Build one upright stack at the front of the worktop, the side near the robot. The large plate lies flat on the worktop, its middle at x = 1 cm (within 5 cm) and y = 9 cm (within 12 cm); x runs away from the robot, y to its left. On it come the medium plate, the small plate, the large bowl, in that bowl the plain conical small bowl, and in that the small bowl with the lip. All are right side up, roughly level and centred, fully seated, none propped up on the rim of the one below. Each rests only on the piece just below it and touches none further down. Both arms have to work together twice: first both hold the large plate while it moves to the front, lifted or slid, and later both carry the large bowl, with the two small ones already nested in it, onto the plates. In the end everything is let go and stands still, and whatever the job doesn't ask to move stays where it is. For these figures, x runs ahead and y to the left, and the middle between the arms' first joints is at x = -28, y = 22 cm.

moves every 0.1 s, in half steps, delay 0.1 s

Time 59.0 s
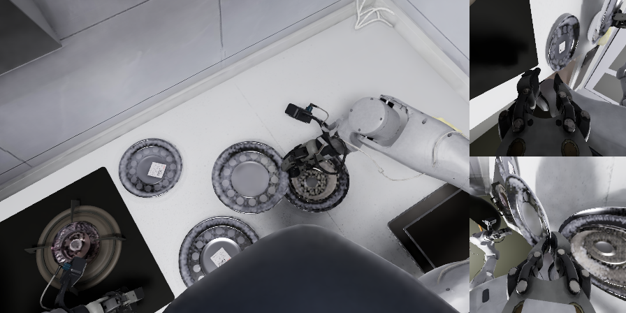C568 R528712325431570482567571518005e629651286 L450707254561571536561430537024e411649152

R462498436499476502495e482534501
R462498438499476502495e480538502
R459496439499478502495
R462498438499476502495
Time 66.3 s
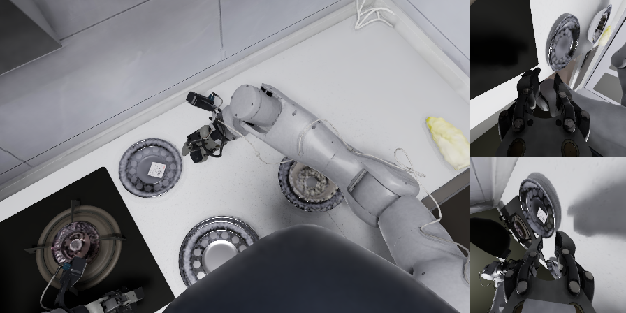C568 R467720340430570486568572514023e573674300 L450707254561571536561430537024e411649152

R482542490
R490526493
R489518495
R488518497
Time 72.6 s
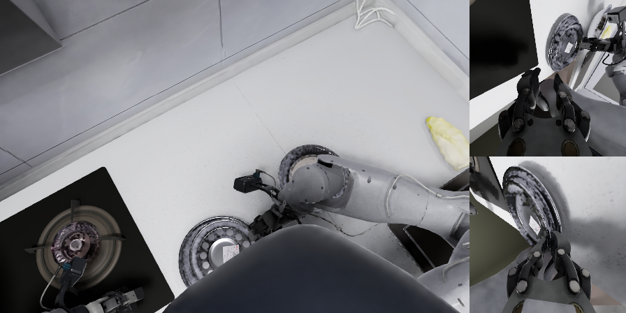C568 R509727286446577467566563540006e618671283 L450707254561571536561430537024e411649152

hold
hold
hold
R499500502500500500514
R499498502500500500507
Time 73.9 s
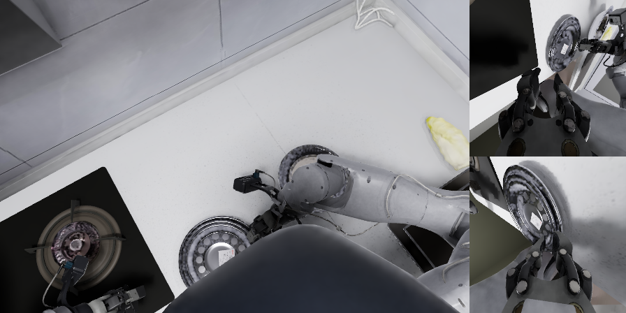C568 R509726286446577467566564541012e619670283 L452708256560571536561430537024e411652154

R527484514 L558500547
R534468521 L554500545503504499500
R541456526 L553502543
R530470522 L533502530
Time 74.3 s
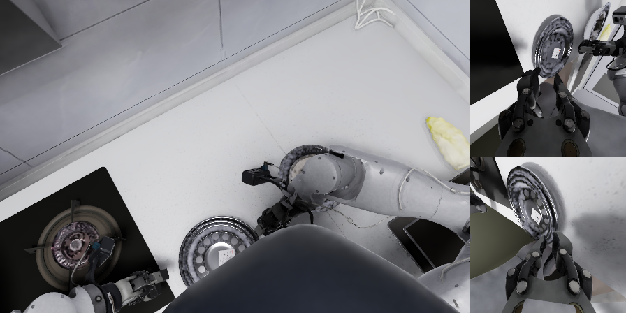C568 R515720289446577466565564540012e623665284 L463709264562571534561429535024e413661163

R535474524500504500509 L535500530501504498500
R546468529499504502509 L544504539
R536482529503504499506 L536500527
R536492527501504498500 L534500528503504499500
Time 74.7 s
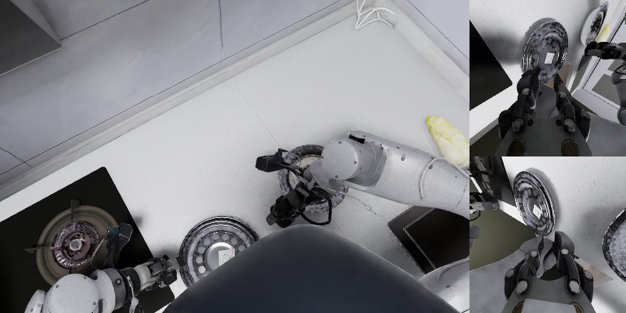C568 R521713295444576467565565539020e628655284 L471709271563570533561429534024e416667171

R544490530497504501500 L542504538
R557496544500506500500 L557502544501504498500
R562502544500506500500 L557502544
R564508543499506497500 L554502545501504498500e532532557
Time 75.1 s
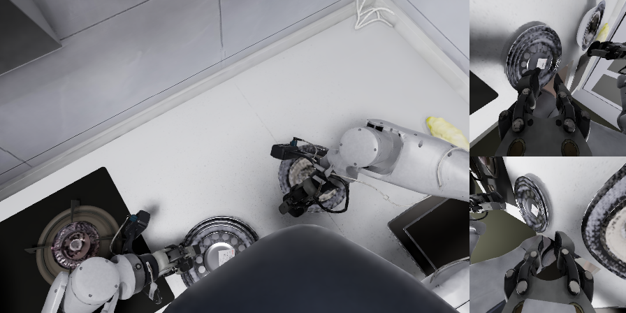C568 R529710301441574468564567537021e633645284 L480710278564570533562428533024e419672180

R564510543499506497500e504414511 L554502545e534530556
R562508544 L554502545501504498500
R562504549501506498500 L555502544
R556502546500506500500e487428514 L554504545501504498500
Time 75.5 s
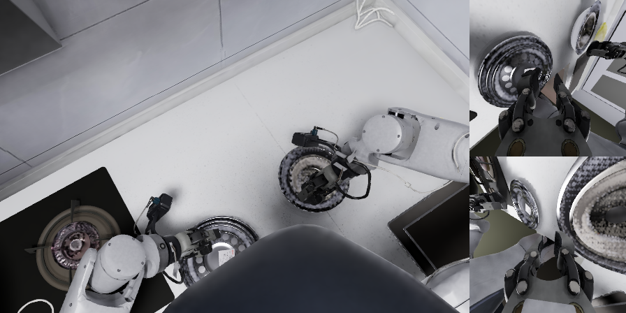C568 R541711310439572469564569534021e634629285 L492711288565569531562428531024e426677192

R560506543498506499500e487438514 L557504544
R564510539497504497500 L554502545501504498500
R561508540498506499500 L555502544
R558504543500506500500 L554504545502504501500
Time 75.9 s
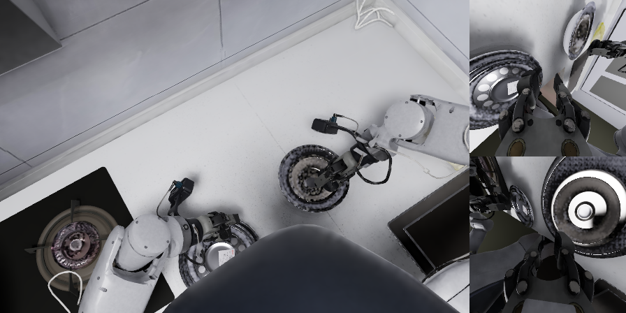C568 R552711318436571470564570531021e632621287 L503712297567568530561427529024e432679203

R558502543500506500500 L555504544
R557502544499506502500 L555502544501504498500
R557502544e506522496 L555502544501506498500
R550504541499506502500 L550504541
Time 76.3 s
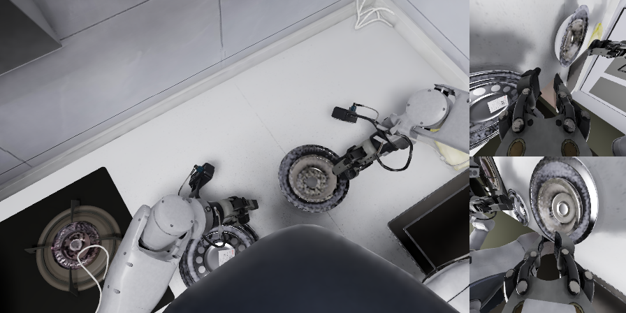C568 R562711325435570471564571529021e633621287 L513713304568567528562426527024e439679212

R539502536499506502500 L543502536e542498538
R531502529 L534502528e537498529
R516502518 L521498516501502498500
R514506513501502503500 L516500513
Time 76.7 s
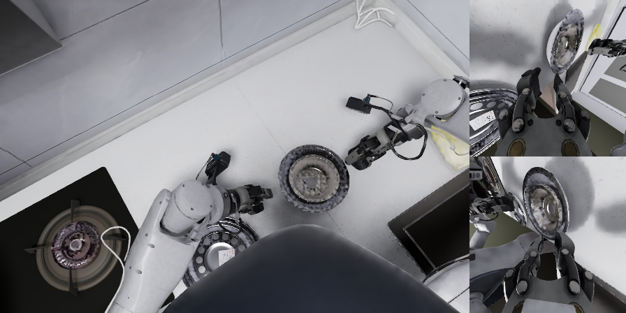C568 R570712331434570472564572527021e634626286 L521713311569567527562426526024e447678220

R517508512 L517500516
R517508512 L518500514
R511506509499502502500 L514500513
R511506509 L513500510500502500500
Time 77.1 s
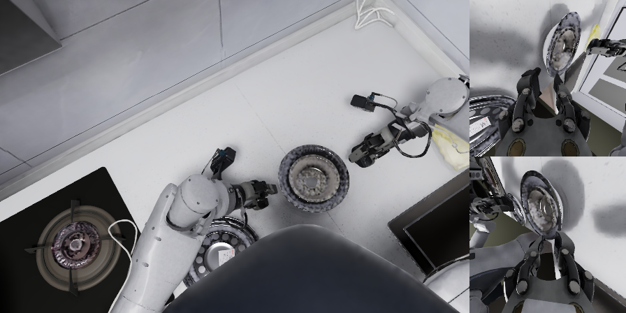C568 R572713333433569472563573526021e634629285 L523714313569567527562426526024e449677222

R510504511 L511500509
R509502510 L511500509
R509504510500502500500 L511500509
R508504508 L510498507
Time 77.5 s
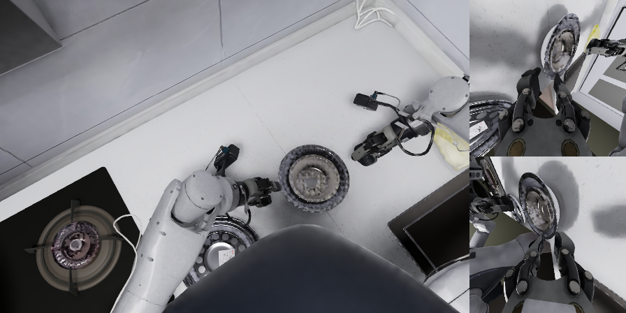C568 R574714334433568472563573526021e634633285 L525714315569567527562426526024e451677224

R502500505 L505500504
hold
hold
hold
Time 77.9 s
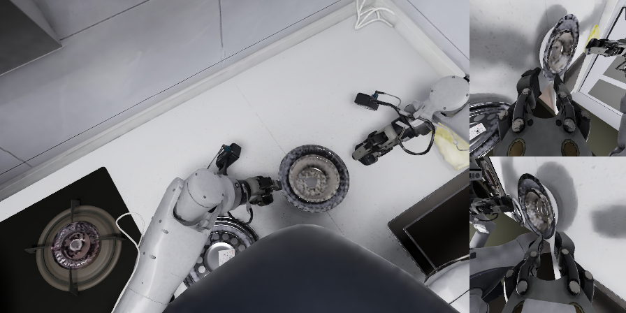C568 R575714335432568472563573525021e634635284 L526714315569567527562426525024e452676225

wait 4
R492520499 L509518504
R483536495 L517534507
R476538490 L519540506
R485520495 L511526500
R485514495 L511518500
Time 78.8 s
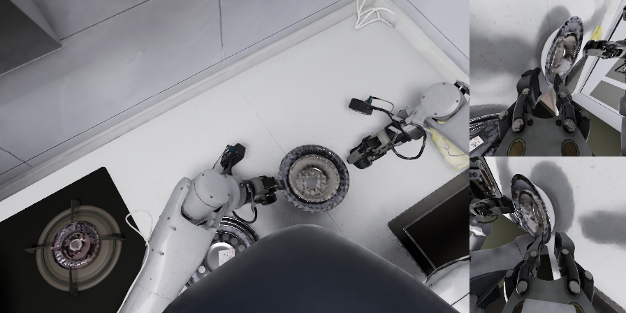C568 R573719334433569472564573526021e634641284 L529719317569567527562426525024e455676226

R485516495e498504499 L514516504
R484516491 L516516503
R485512494 L513514501
R486510496 L511514500
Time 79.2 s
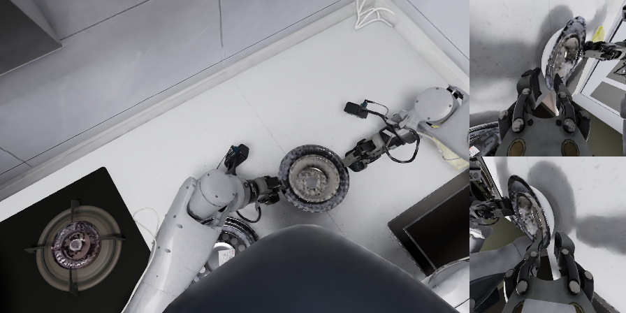C568 R570722333433569473564573525021e633643284 L531722318569567527562426525024e457676227

R487510494 L511512500
R487510494 L511512500500502500500
R490510493 L510512502
R492508494 L506510502
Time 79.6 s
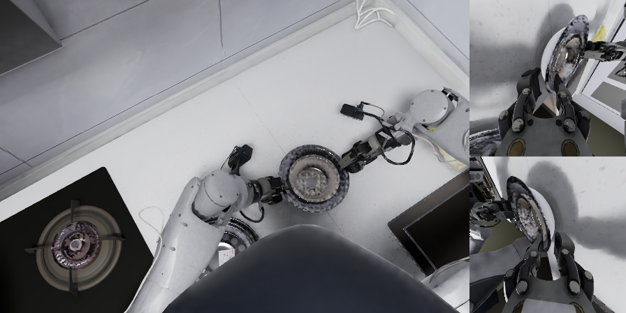C568 R569724333433569473564573525021e633645284 L533724319569567527562426524024e459676228

R495506496499502502479 L502502501500500500476
R497504497499502502479 L500500500500500500476
R500502496500500500490 L500500500500500500488
R500502496500498500494 L500500500500500500494
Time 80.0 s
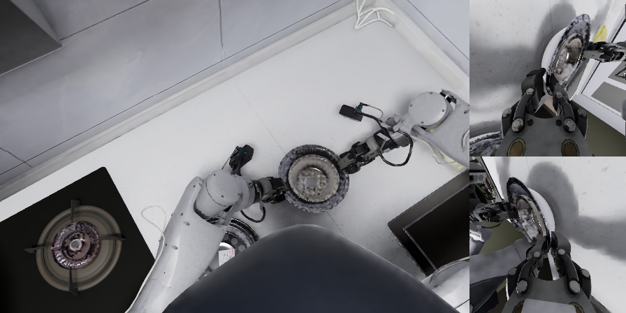C568 R568725333432568474563573525006e633645284 L534725319569567526563426524007e460676228

R500502496500498500494 L500500500500500500494
R499502497500500500494 L500500500500500500494
R499502497
R499502497
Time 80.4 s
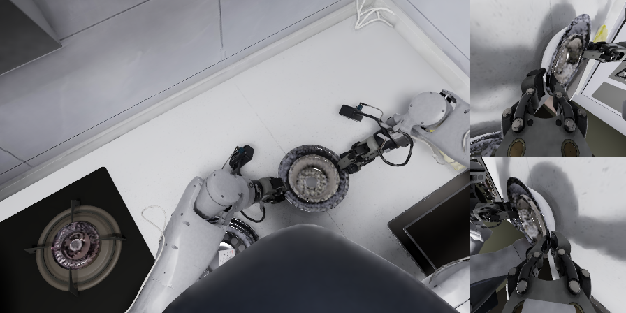C568 R568725333432568474563573525006e633644284 L534725319569567526563426524007e460676228

hold
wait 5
R485484485 L485482485
R470468474500496500494 L467466470498496499494
R463460469500494500494 L461458464
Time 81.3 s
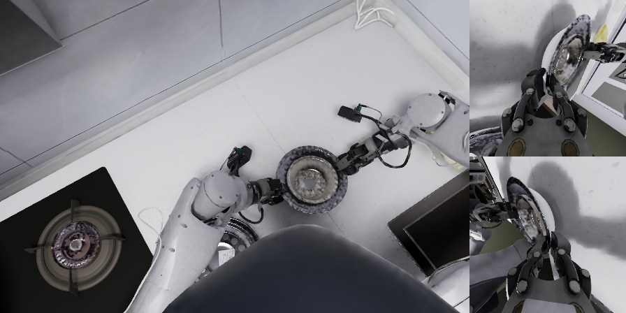C568 R565723331432568473563573525006e634641284 L531723317569568526563427525007e457677226

R462462468 L461460464501496498494
R460470465501496498494 L458468462
R459476463499494497494 L457474458501496498494
R454484460501494498494 L454482456
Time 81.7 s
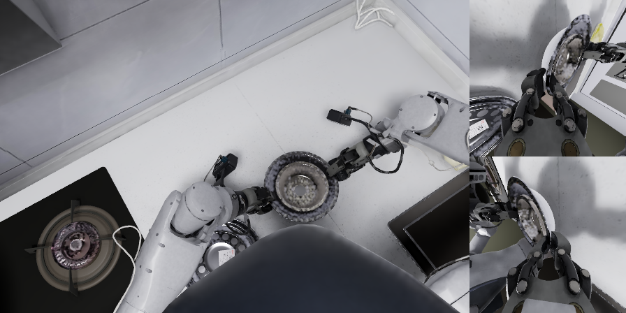C568 R557716324432568471562573527006e634632285 L523716309568568528562426527007e448680218

R451492461500494500494 L451490457503496499494
R451496461 L451494457
R451498461500496500494 L449496456500494500494
R449496463502494501494 L449496456500494500494e473512441
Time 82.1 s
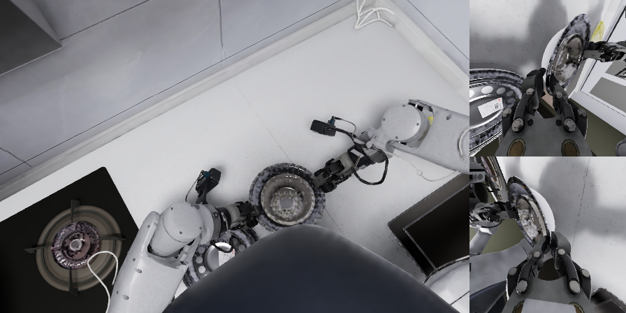C568 R547715316434568469562573528006e634632285 L514715300568567530561426528006e440682208

R449498463502494501494 L449498456501494498494e477510438
R448498464 L448498458
R448496464502496501494 L448498458500496500494
R448496464502494501494 L448496458502494501494
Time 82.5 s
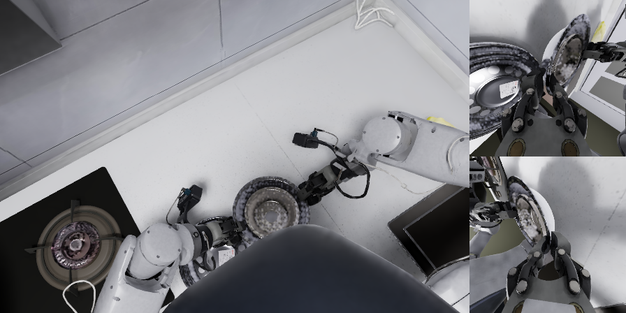C568 R536715306435569467562573530006e634640284 L503715290567567532560426530006e434683195

R446496464501494503494 L449496456502494501494
R446498464 L447498455
R446498464501496503494 L447498455500496500494
R446496464 L447498455500494500494
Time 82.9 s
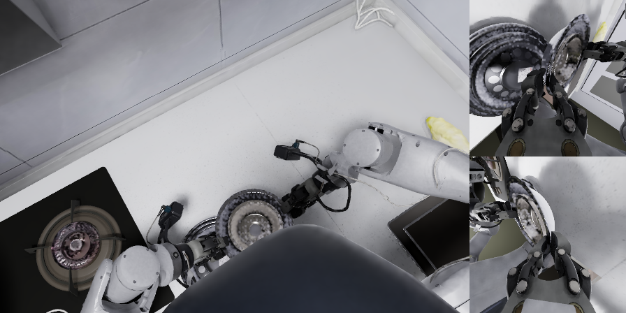C568 R527715299436568465560573532006e632649283 L494715282566567534559426531006e429681184

R448496464502496501494 L449498456500494500494
R448498464502494501494 L449498456e490488437
R446498464 L449498456500494500494e492484438
R451502468499496502494 L452504460500494500494
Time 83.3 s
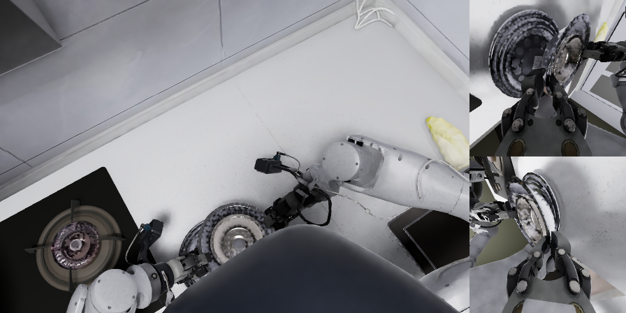C568 R516715291437569463559573534006e627659283 L485715273565567536558426533006e426678173

R457504473 L458508466
R470504483502498501494 L471506477
R482512490 L482514486500496500494
R490520498 L490522493
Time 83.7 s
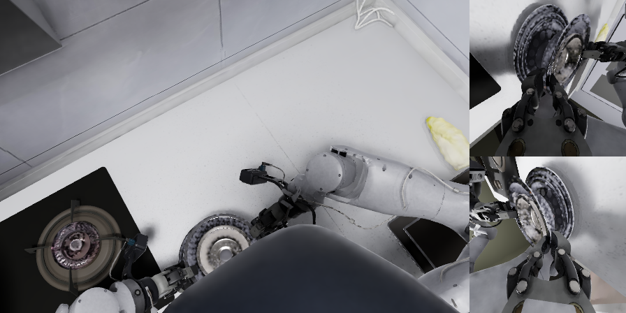C568 R509716286438568462558573535006e623665283 L478716267564567537557426534006e424675165

R494522498 L492522494
R496514500 L494514498
R497514501 L496512498
R499514502 L498514499
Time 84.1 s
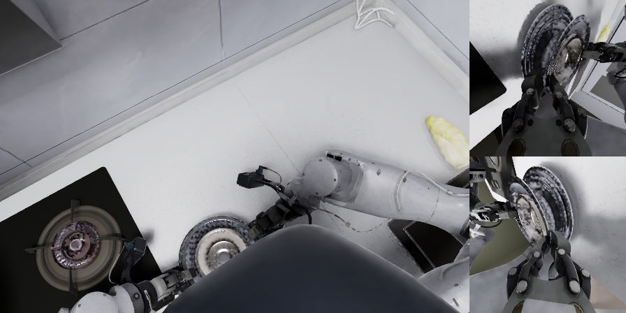C568 R508720285438568462558573536006e621667283 L477720266564567538557426535006e425675163

R501514503 L498514499
R501514503 L500514500
R501516503 L500514500
R501514503 L498512499
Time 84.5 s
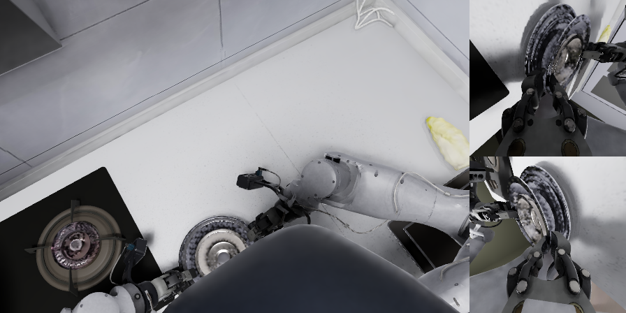C568 R508723285437568462558573536006e621668283 L477723266564567538557426535006e425675163

R501508503 L498506499
R500502504
R500502504
R500502504
R500502504
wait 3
R501500503500500500514 L500500500500500500514
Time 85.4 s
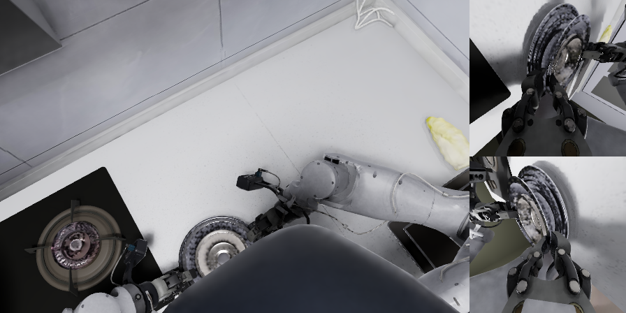C568 R508723285437568462558573536006e621669282 L477723266564567538557426535006e425676163

R503498503500500500512 L498498499500500500513
R502496501500498500509 L498500499500500500509
R499496497
R499496497
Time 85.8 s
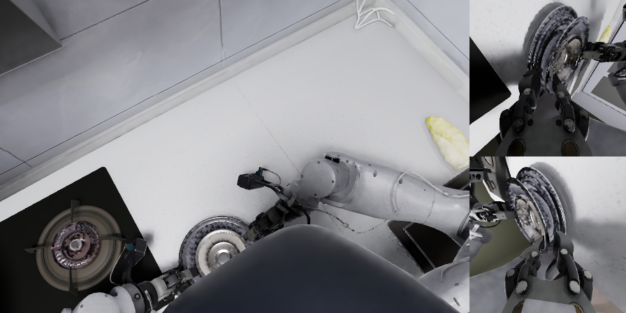C568 R509724286438569462559573536017e621668283 L476723266564567538557426535017e425676163

R498496495
R498496495
R497496497
R499498497
R504492502 L493494495
R511486505 L489486491
R519480512 L482480490
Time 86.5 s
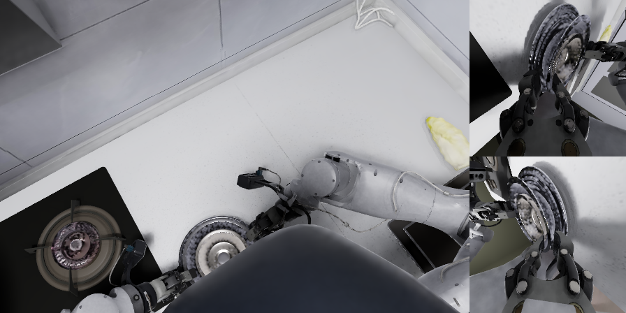C568 R509722286438568462558573536017e622667283 L475722265564567538557426535017e425674162

R521480511 L481476489
R526460516500502500508 L477456488501500503508
R530438517500500500508 L473434486501500503508
R531422520501500498515 L473416486502500501516
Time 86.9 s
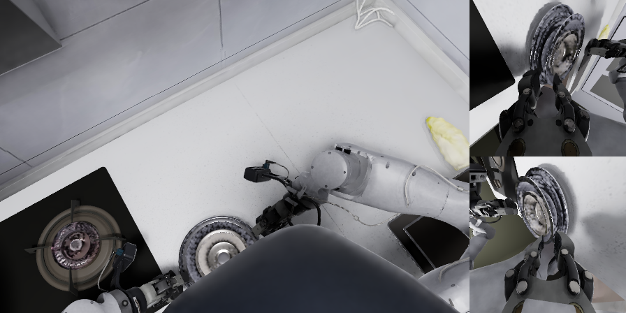C568 R513715288437567461557574535022e625662283 L471716262564567538557426536022e422671159

R527416518501500498512 L472410488502500501512
R516450513503500499507 L485444495502500501507
R507486509 L493480501
hold
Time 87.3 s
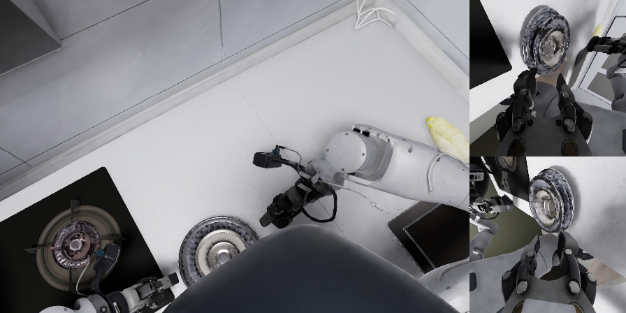C568 R517702291437568461558574536035e629654285 L468703260564567538557426535035e419666157

hold
hold
hold
hold
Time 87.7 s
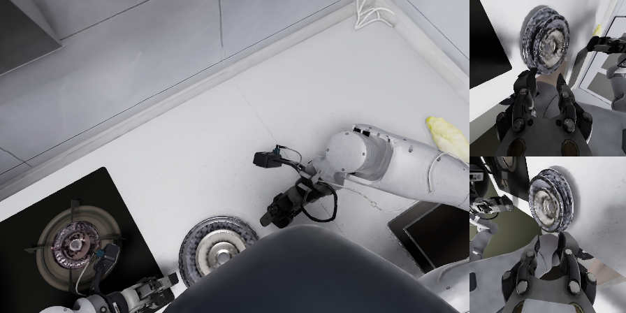C568 R517702291437568461558573536035e629653285 L468703260564567538557426535035e418666157

hold
hold
hold
hold
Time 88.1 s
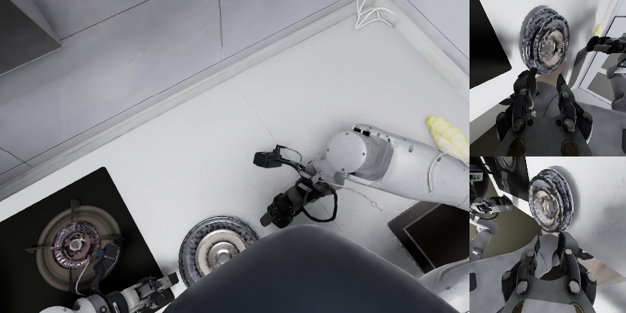C568 R517703291438568462558573536035e629653285 L468703260564567538557426535035e418666157

hold
hold
hold
hold
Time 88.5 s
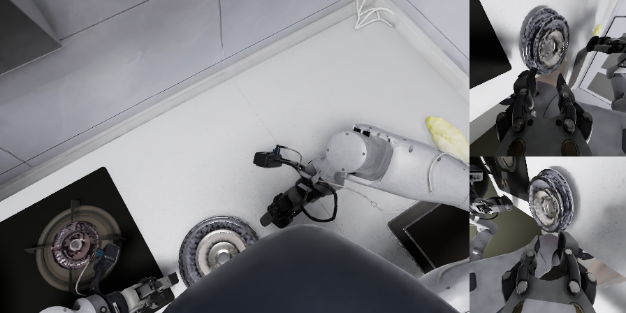C568 R517703291437568462558573536035e629653285 L468703260564567538557426535035e418666157

done
